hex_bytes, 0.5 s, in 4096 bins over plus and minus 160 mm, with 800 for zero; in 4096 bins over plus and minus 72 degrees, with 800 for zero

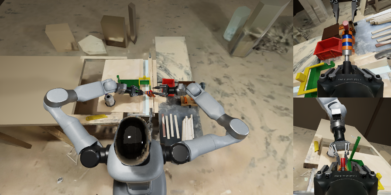R 62 987 640, -91 35 21, 13 -26 96, 36. L -14 1076 673, 78 60 19, -5 37 -93, 21. Camera 1215, 1 86 51, 100 -2 0

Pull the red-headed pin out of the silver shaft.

8067FF8137F67F8805FFF800800800800800800FFF
